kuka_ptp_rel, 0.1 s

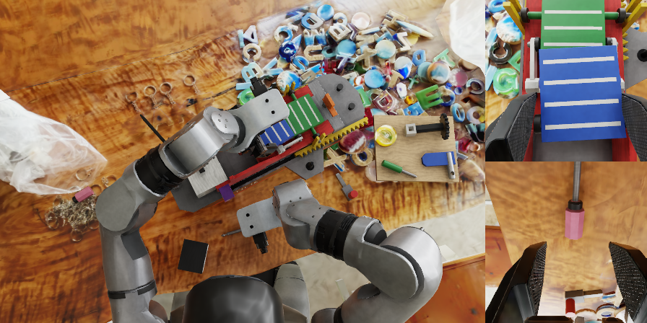R joints -151 -49 124 -31 73 40 43, 204 -83 58, 2 -6 -100, 94 34 0, 47. L joints -115 33 -59 26 -75 81 -24, 340 -36 132, 28 -50 -82, -87 -49 0, 61. Camera 117 -2 846, 23 1 -97, 4 -100 0

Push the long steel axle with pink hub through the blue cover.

R: GRIP(48.2)
L: PTP_REL {A1 0.04, A2 0.06, A3 0.12, A4 -0.12, A5 -0.22, A6 0.12, A7 0.28}
L: GRIP(20.0)
